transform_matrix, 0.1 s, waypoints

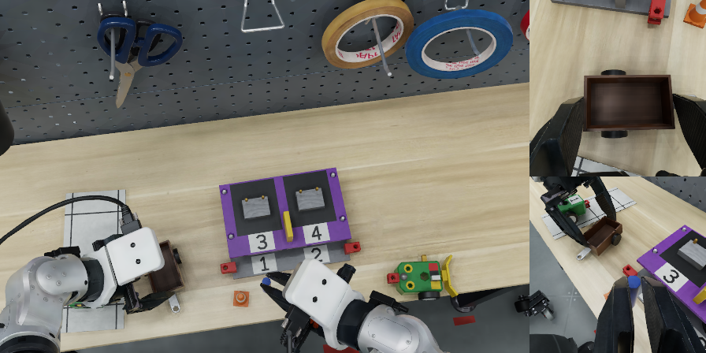R 224 36 107, 51 72 -47, 81 -58 -1, 9. L 271 178 31, 20 -59 -78, -96 -27 -5, 65. Camera 107 55 787, 35 -3 -94, -10 -100 0
right matrix: 0.283 0.814 0.508 0.224 0.379 -0.581 0.720 0.036 0.881 -0.012 -0.473 0.107; gripper: 0.009
left matrix: 0.186 -0.961 0.204 0.271 -0.759 -0.272 -0.591 0.178 0.624 -0.045 -0.781 0.031; gripper: 0.065

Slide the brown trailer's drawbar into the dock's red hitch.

right matrix: 0.277 0.821 0.499 0.224 0.381 -0.571 0.728 0.036 0.882 -0.012 -0.471 0.106; gripper: 0.000
left gripper: 0.054
